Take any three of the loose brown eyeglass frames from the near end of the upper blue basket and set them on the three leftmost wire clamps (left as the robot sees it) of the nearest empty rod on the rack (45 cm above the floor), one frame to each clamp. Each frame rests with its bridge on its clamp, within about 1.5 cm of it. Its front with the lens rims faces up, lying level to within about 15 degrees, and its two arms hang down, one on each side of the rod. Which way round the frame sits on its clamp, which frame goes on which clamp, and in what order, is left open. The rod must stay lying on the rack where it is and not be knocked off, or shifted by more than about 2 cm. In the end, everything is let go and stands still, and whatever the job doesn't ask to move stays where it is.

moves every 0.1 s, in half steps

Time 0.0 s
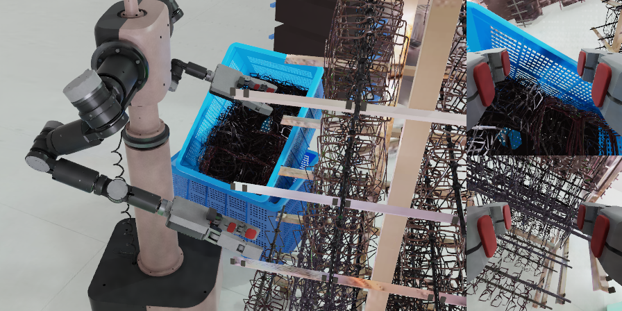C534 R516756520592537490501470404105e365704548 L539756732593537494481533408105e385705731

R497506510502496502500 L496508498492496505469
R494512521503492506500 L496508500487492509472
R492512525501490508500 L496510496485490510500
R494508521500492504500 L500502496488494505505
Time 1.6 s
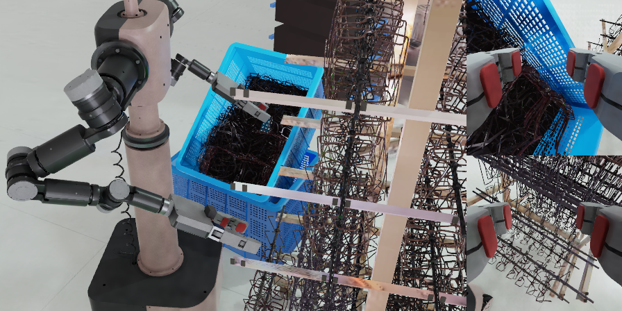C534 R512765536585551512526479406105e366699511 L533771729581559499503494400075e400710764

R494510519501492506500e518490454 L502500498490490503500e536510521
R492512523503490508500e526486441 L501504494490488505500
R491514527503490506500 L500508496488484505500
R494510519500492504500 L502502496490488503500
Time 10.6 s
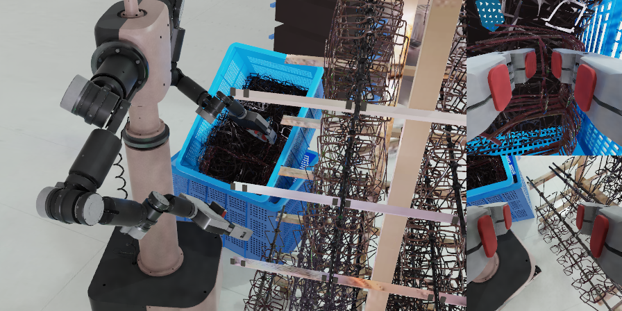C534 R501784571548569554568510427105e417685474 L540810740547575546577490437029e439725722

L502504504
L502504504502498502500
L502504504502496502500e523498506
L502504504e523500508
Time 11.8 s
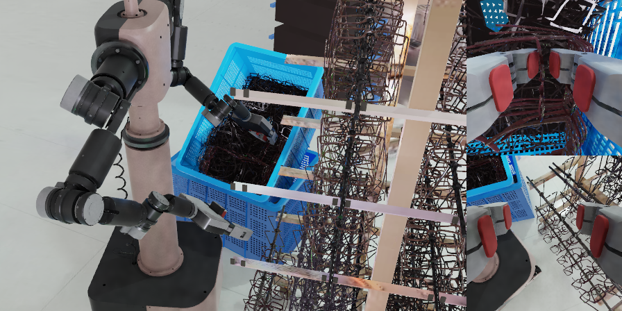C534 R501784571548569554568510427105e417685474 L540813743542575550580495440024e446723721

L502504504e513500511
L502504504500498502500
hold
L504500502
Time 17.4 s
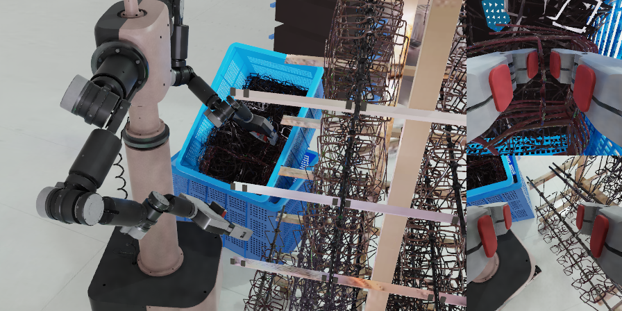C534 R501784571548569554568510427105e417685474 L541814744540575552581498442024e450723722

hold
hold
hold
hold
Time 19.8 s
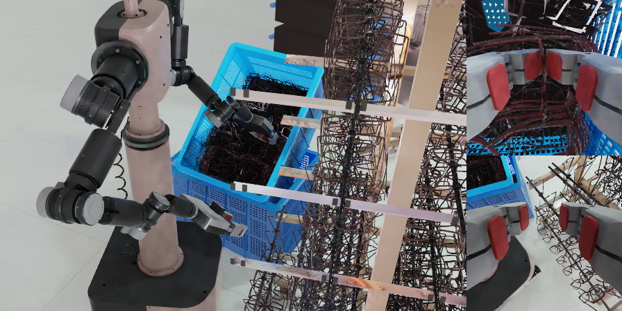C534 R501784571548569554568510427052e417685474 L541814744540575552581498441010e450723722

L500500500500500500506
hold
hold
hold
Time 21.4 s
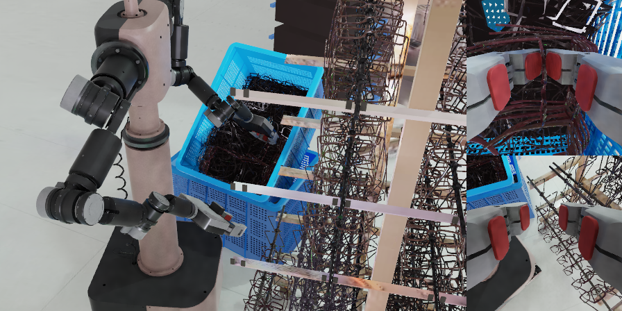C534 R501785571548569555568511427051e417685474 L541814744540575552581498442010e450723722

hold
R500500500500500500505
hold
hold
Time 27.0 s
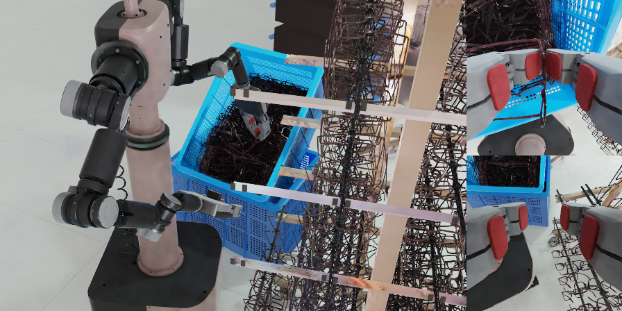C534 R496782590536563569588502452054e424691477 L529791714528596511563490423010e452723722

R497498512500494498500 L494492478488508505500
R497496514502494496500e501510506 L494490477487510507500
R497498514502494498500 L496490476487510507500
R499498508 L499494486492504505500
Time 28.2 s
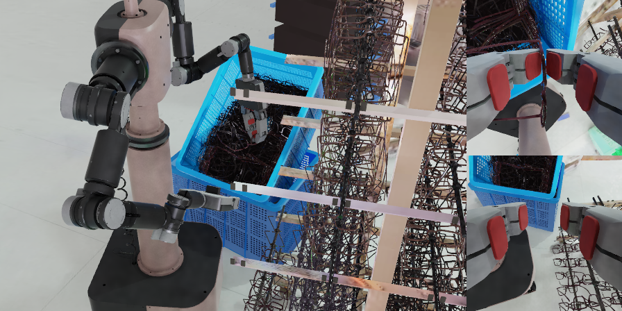C534 R493781598529560574593498464055e427694480 L525787700516597482551476417010e459720723

R497498514500494498500 L494490477488508503500
R497498508 L497494486494506503500
R499496508502496498500 L499494486492504501500
R497498512502494498500e497514508 L494494478488506501500
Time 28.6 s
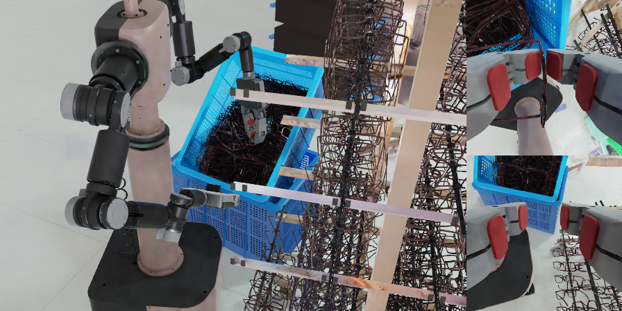C534 R493780601527560576595497468054e428695481 L523785695513596474547471417010e460719724

R498498516500494498500 L494492477488508501500
R499496514500494496500 L494492477488508501500
R501496508 L497494486492504501500
R499498508500496500500 L497494486492504499500
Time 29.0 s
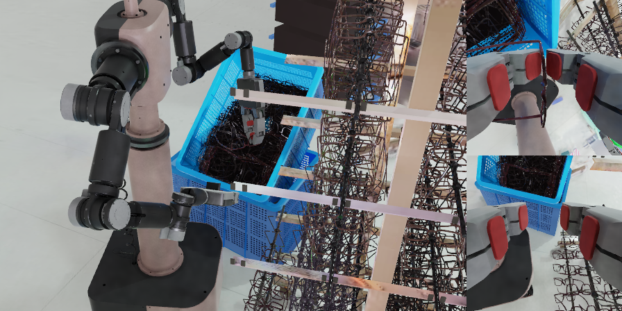C534 R492780603525559576596496472054e429697482 L522783691511593466543465417010e460719725

R497498512502494498500e495516511 L494492478488508497500
R497498514502494496500e491520513 L494492477486508499500
R499498514500496498500 L494492477488506499500
R499498510 L497494486492504499500e497500490
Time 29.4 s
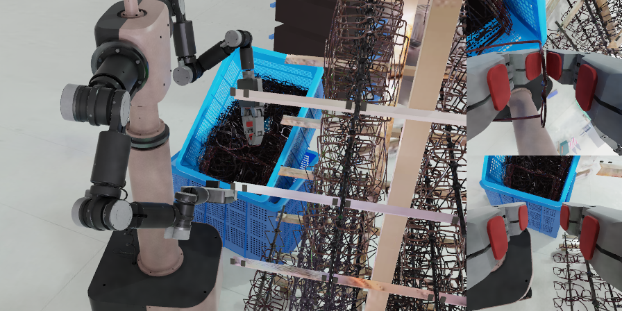C534 R491779606523559578597494476054e430699484 L521782686510590457538456419010e459720726

R499498508500496498500 L495496486492504499500
R497498512502494498500e497514512 L494492478488504497500
R499496514502494498500e497516514 L493492475486506497500
R497496514500494498500 L492492477486506497500
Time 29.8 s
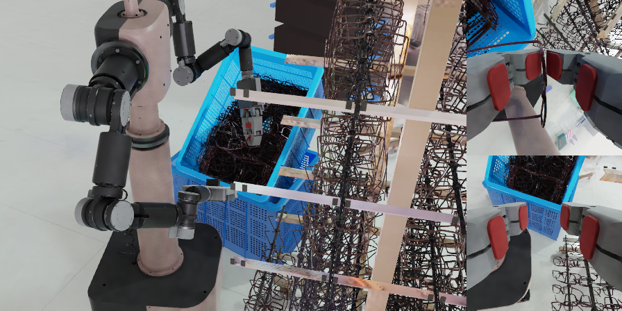C534 R491779608521558579598493479055e430701486 L520780682510586449535449421010e458720725

R499498508 L497494486492504497500
R501498510502496498500 L497496486492504497500
R497498514502494498500 L494492477487504495500
R495496515500494498500 L492494477487504495500
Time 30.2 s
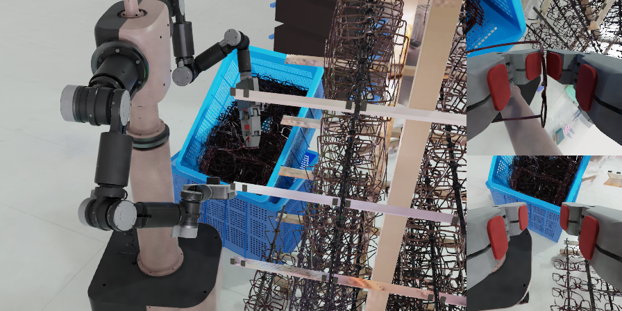C534 R490779611519557580598492483055e431702487 L519779678510581442531442424010e455721726

R499496512500494496500 L492494477487506495500
R499498508e495514513 L495496486492504497500
R497498510500496498505e495514513 L495496486490502497500
R495498515502494498500 L494492477487504495500e483502490
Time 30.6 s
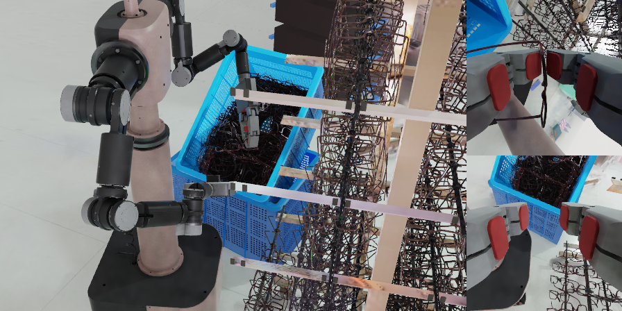C534 R489778614516557581599490488052e432704489 L518777673511574434525433430010e452722726

R497498514502492498500 L492492477487504493500e481502490
R497498514500494498500 L492492477485502493500
R501496510500496498505 L494496484490502497500
R499496510502496498500 L494496484491502495500
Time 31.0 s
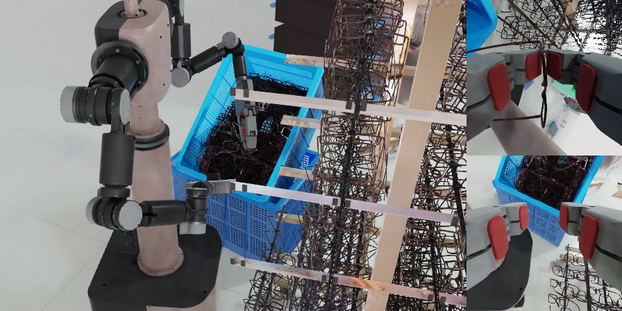C534 R488778616513557581599488492052e434705491 L516775668513567427520426436010e448722726

R497498512502494498500 L494494478487502491500
R495498515500494498500 L492494477485504491500
R499496514500494498500 L492492477485504493500
R499498508 L494496484490502497500
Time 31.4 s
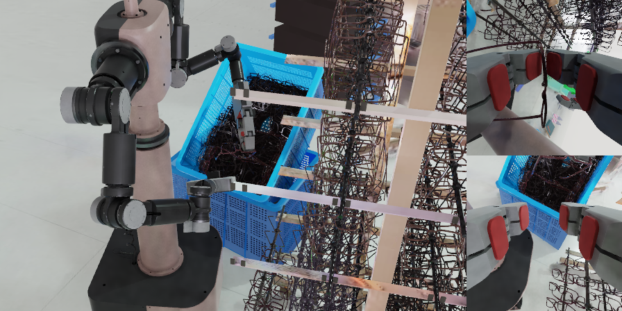C534 R488777619511556582599487496052e436706493 L515773663514558420514419444010e444723726

R499498510500496498500e497512512 L495496486491502495500
R495498513500494496505e500514516 L494494478487502491500
R498496516502494498500 L492494477485502491500
R497498514502494498500 L492494477485502493500
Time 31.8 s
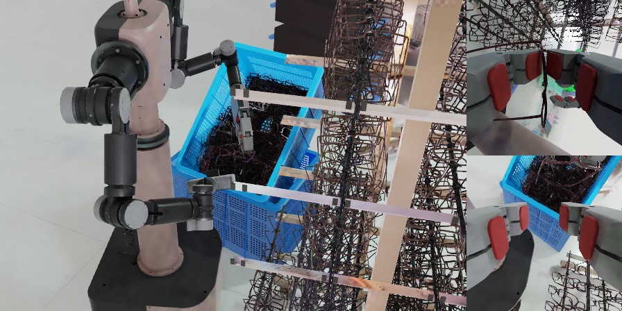C534 R486778621508556582599486500053e436708495 L514772659516550415509414450010e441723726

R499498510 L494496484492502497500
R499498510500496498500 L495496486492502497500
R499498510500494498500 L494494482489502493500
R499498510 L494496484489502493500
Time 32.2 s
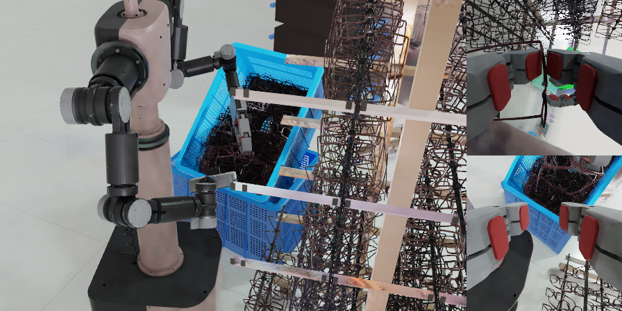C534 R487777624506555583599484503051e438708497 L513770654517542411503409458010e439723727

R497498508502496498500 L494496484489502495500
R497498508502496498505 L495496486492502497500
R497500508500496500500 L495496488494502497500
R499500506 L497498490496502496500
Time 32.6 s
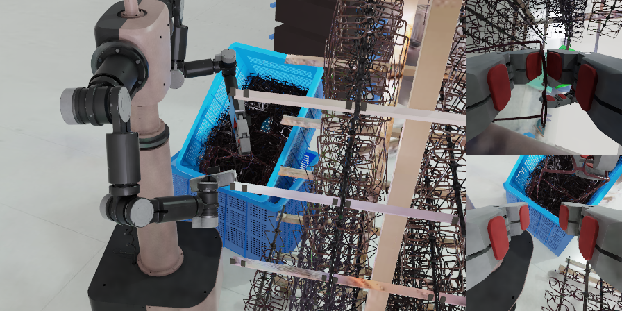C534 R486777625504555583598483506052e439709498 L512769652517536408500407464010e439723727

R501498506 L497498490494502497500
R499498506500498498500 L499498492494500497500
R499498506 L497498492496500496500
R498498504500498500500e497508510 L497498492496502496500
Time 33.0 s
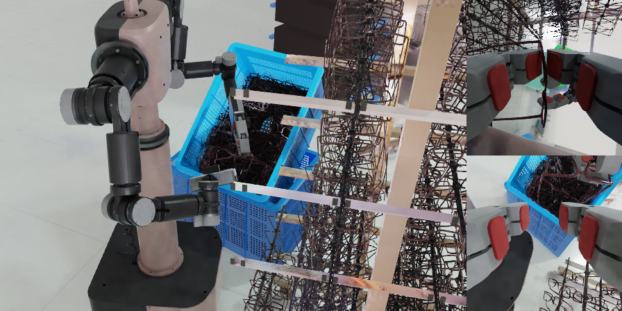C534 R485776627503555583598482508051e440709499 L511769650517531406497405468010e438723728

R498500504500498500500e495510511 L497498492496502498500
R500500504502498498505 L497498494496500498500
R500498504 L497498494
R498498504 L497500494498502498500
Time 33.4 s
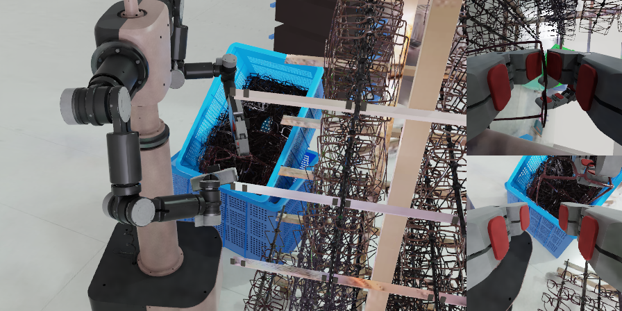C534 R486776627503555584598481509051e440710501 L510768648517528406496405471010e439723728

L500500496496502498500
R500500502500498500505 L500500496
R500500502 L500498496498500498500
R500500502 L498498496
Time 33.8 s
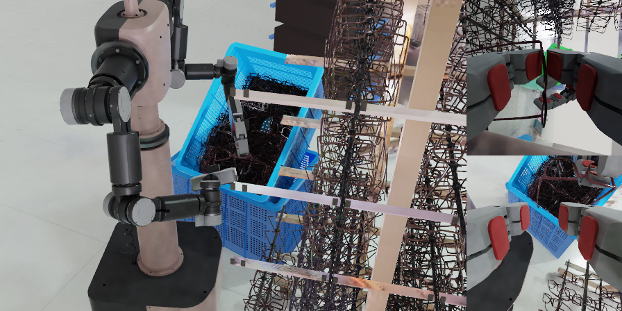C534 R485776628502555584598482510051e440710501 L510768647516526405494404473010e439723728

R498500504 L498500496498500498500
R498500504500498500505 L500498496
L500498496498500498500
R500500502 L500500496
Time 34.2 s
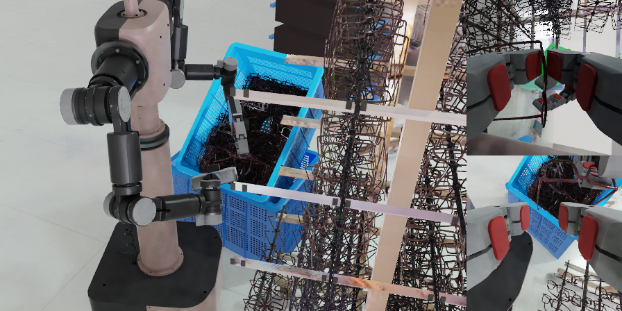C534 R485776628502555584598481510052e440710501 L510768646517524404493404474010e439723728

R498498504500498500500 L498500496498502498500
R498498504 L498498496
R500500502500498498500 L500498498496500500500
hold
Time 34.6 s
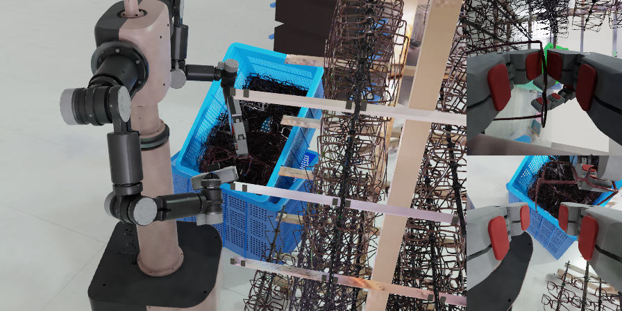C534 R485776629502555584598481511053e441710502 L509767645516522404493403477010e440723729

R500500502500498500505
hold
hold
hold
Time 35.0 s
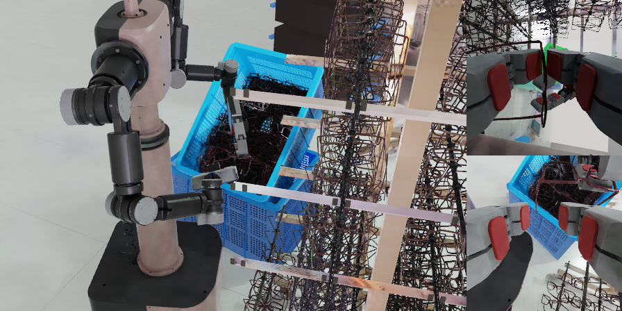C534 R485776629501555584598481511053e441710502 L509767645516522404493403477010e440723729

R500500500500500500505
hold
hold
hold
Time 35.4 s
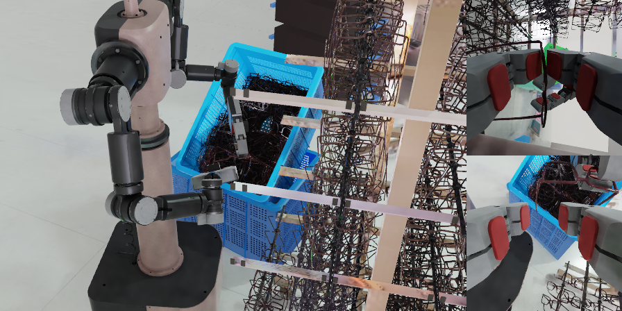C534 R485776629501555584598481511053e441710502 L509767645516522404493403477010e440723729

R500500500500500500505
hold
hold
hold
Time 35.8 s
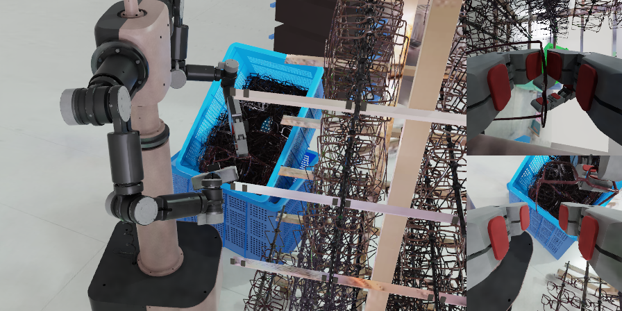C534 R485776629501555584598481511053e441710502 L509767645516522404493403477010e440723729

R500500500500500500505
hold
hold
hold
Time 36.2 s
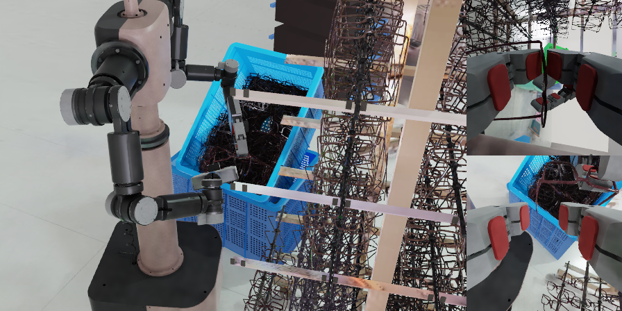C534 R485776629501555584598481511053e441710502 L509767645516522404493403477010e440723729

R500500500500500500505
hold
hold
hold
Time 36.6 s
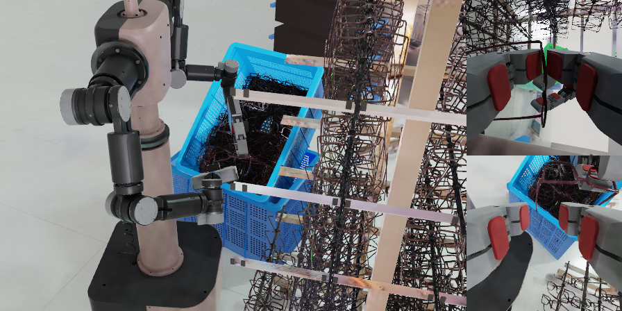C534 R485776629501555584598481511053e441710502 L509767645516522404493403477010e440723729

R500500500500500500505
hold
hold
R500500500500500500505
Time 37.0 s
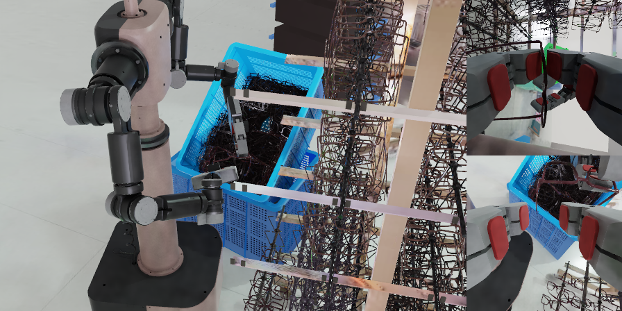C534 R485776629501555584598481511054e441710502 L509767645516522404493403477010e440723729

R500500500500500500505
hold
hold
R500500500500500500505
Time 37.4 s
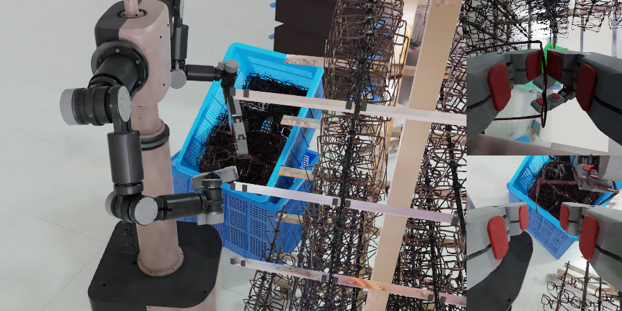C534 R485776629501555584598481511055e441710502 L509767645516522404493403477010e440723729

hold
hold
hold
hold
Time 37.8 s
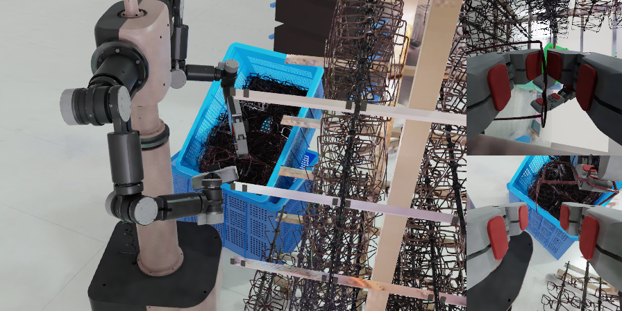C534 R485776629501555584598481511055e441710502 L509767645516522404493403477010e440723729

hold
hold
hold
hold
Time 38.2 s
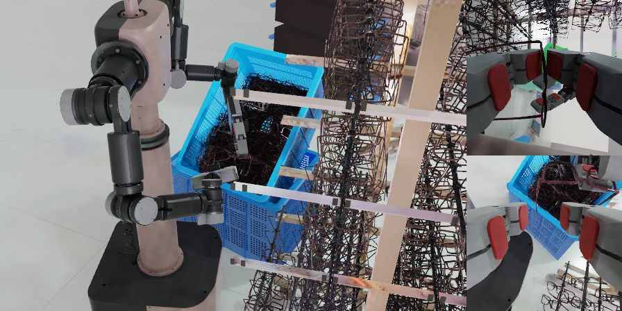C534 R485776629501555584598481511055e441710502 L509767645516522404493403477010e440723729

hold
hold
hold
R500500500500500500505
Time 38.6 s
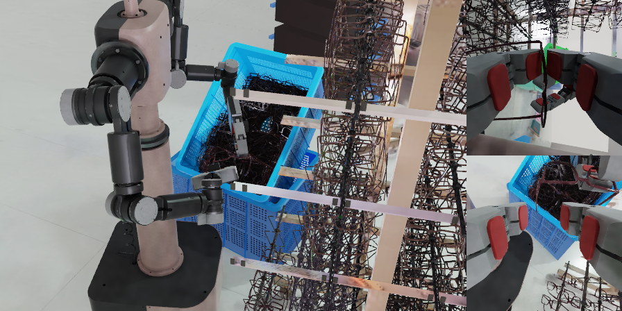C534 R485776629501555584598481511055e441710502 L509767645516522404493403477010e440723729

hold
hold
hold
R500500500500500500505
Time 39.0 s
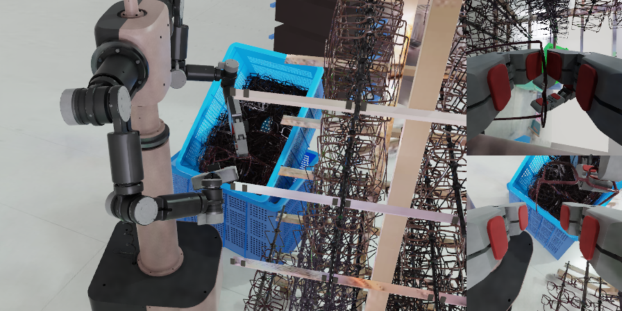C534 R485776629501555584598481511055e441710502 L509767645516522404493403477010e440723729

hold
hold
hold
R497504510498500502505
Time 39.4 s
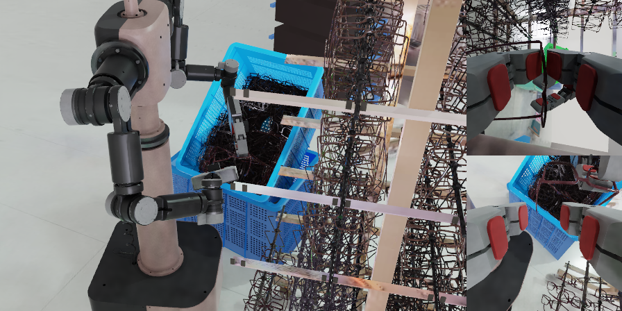C534 R485776629501555584598481511056e441710502 L509767645516522404493403477010e440723729

R492508521
R490508525498502502500
R488508523
R490508521498500502505
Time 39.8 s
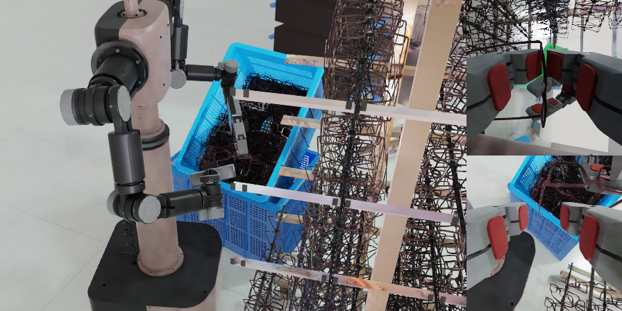C534 R482778634500556583598483511055e443712505 L509767645516522404493403477010e440723729

R493506515
R495504515498500502500e494514519
R496508517e492516523
R500506516498502500505
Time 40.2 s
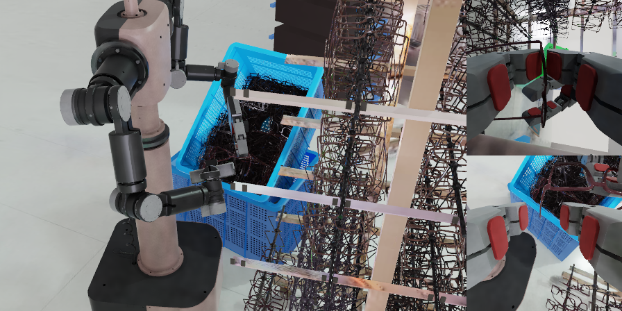C534 R482780638500557582598485511054e443713509 L509767645516522404493403477010e440723729

R495506515
R495506513
R497504510500500502500
R497504510498500502505
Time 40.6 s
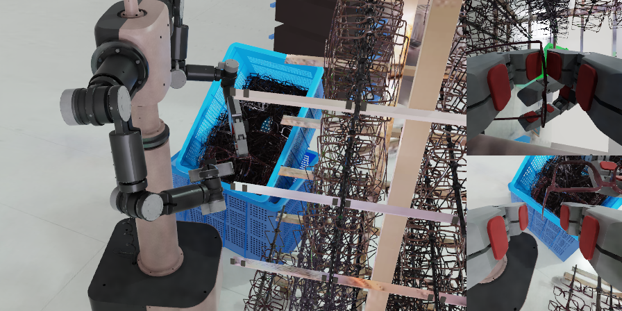C534 R481781640499558581598486511054e443714511 L509767645516522404493403477010e440723729

R497504510e492512517
R499502506e485514516
R501500506502502502505
R501504506
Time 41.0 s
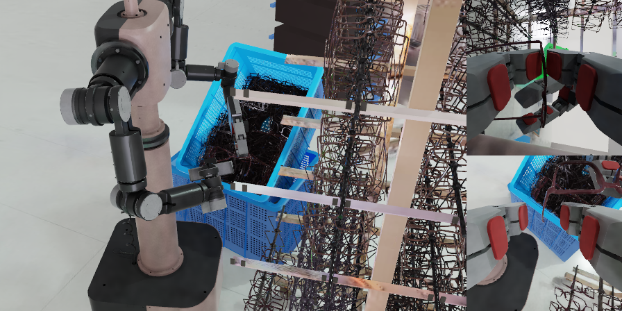C534 R481781642499558581599486510054e442716513 L509767645516522404493403477010e440723729

R501506506
R501504506
R498502504
R498502504
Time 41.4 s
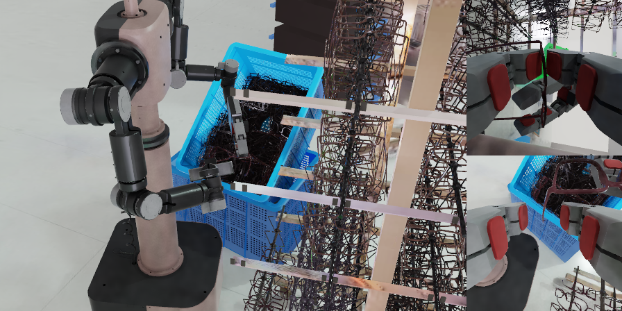C534 R481782643499558582599487510054e442716514 L509767645516522404493403477010e440723729

R500504504
R500504504
R500502504498500500505
R500502504
